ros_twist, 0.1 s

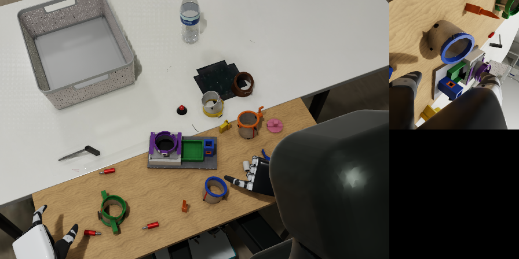R 333 -69 82, 55 62 -56, 10 62 78, 72, tips -18 24 217, -11 111 212, -21 60 145, -42 70 137, -64 81 133. L 390 378 129, 72 -61 -34, 69 58 43, 76, tips 21 66 187, 14 160 182, 26 99 132, 45 106 120, 66 117 112. Camera -4 184 1107, 44 -18 -88, -38 -93 0

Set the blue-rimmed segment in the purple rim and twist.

right_twist: {linear: {x: -0.027, y: 0.022, z: -0.024}, angular: {x: -0.48, y: -0.46, z: 0.15}}
right_gripper: {position: 0.072}
right_thumb: {thumb_x: 0.000, thumb_y: 0.000, thumb_z: 0.000}
right_index: {index_x: 0.000, index_y: 0.000, index_z: 0.000}
right_middle: {middle_x: 0.000, middle_y: 0.000, middle_z: 0.000}
right_ring: {ring_x: 0.000, ring_y: 0.000, ring_z: 0.000}
right_little: {little_x: 0.000, little_y: 0.000, little_z: 0.000}
left_twist: {linear: {x: -0.005, y: 0.010, z: 0.003}, angular: {x: -0.11, y: -0.02, z: 0.04}}
left_gripper: {position: 0.084}
left_thumb: {thumb_x: 0.000, thumb_y: 0.000, thumb_z: 0.000}
left_index: {index_x: 0.000, index_y: 0.000, index_z: 0.000}
left_middle: {middle_x: 0.000, middle_y: 0.000, middle_z: 0.000}
left_ring: {ring_x: 0.000, ring_y: 0.000, ring_z: 0.000}
left_little: {little_x: 0.000, little_y: 0.000, little_z: 0.000}
